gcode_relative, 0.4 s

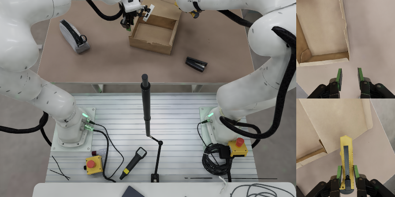R 537 -212 159, 26 -12 -96, 79 -54 28, 24. L 400 88 174, 1 1 -100, -94 34 0, 38. Camera -297 -8 945, 37 1 -93, 0 -100 -1

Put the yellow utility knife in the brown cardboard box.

T1 G91 G1 X-7.8 Y48.7 Z-6.3 A-0.9 B-0.4 C4.2 S0.0
T2 G91 G1 X7.9 Y47.0 Z19.0 A0.1 B0.0 C-2.9 S46.7
